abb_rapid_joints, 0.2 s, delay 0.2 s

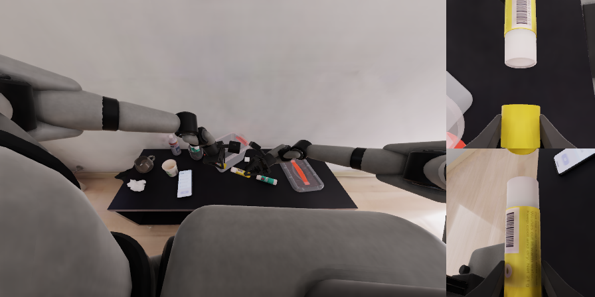R joints -45 48 -69 -90 53 13 -70, 376 -32 147, -40 85 -33, 78 13 -61, 23. L joints -79 54 -93 -113 31 23 -40, 386 75 187, -5 -39 -92, -99 13 0, 23. Torso joints 280. Base. Camera 61 60 623, 70 2 -72, 4 -100 0
T_ROB_R: MoveAbsJ [-45.2,48.3,-69.4,-90.2,52.6,13.0,-69.5], vmax, fine, tool0;
T_ROB_R: g_MoveTo 22.9;
T_ROB_L: MoveAbsJ [-79.2,53.9,-93.2,-113.5,30.6,23.3,-39.9], vmax, fine, tool0;
T_ROB_L: g_MoveTo 22.9;
Set_torso [280.0];
Set_base [0.0,0.0,0.0];

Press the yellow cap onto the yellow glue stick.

T_ROB_R: MoveAbsJ [-45.2,48.1,-69.1,-90.2,52.7,13.3,-69.3], vmax, fine, tool0;
T_ROB_R: g_MoveTo 0.0;
T_ROB_L: MoveAbsJ [-78.9,52.0,-92.8,-112.7,30.8,24.3,-39.9], vmax, fine, tool0;
T_ROB_L: g_MoveTo 0.0;
